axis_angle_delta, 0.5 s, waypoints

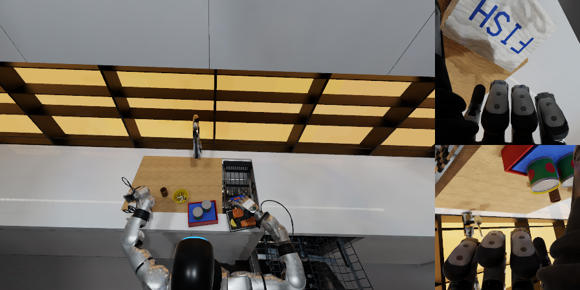R 292 -144 167, 8 62 -78, -77 -46 -44, 75, tips -15 -49 142, -16 -145 143, 3 -82 91, 19 -84 92, 32 -91 84. L 350 338 113, -9 -16 -98, 49 85 -18, 77, tips -13 55 140, -13 152 139, 6 89 85, 19 95 85, 32 100 78. Camera -66 -42 963, 71 -1 -71, 1 -100 3

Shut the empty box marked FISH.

right position: 0.0 0.0 0.0; rotation: -0.32 0.68 -0.65 0.1; gripper: 7.8; thumb: 0.0 0.0 0.0; index: 0.0 0.0 0.0; little: 0.0 0.0 0.0
left position: 0.0 -0.1 2.9; rotation: 0.64 0.64 -0.42 0.8; gripper: 8.0; thumb: 0.0 0.0 0.0; index: 0.0 0.0 0.0; ring: 0.0 0.0 0.0
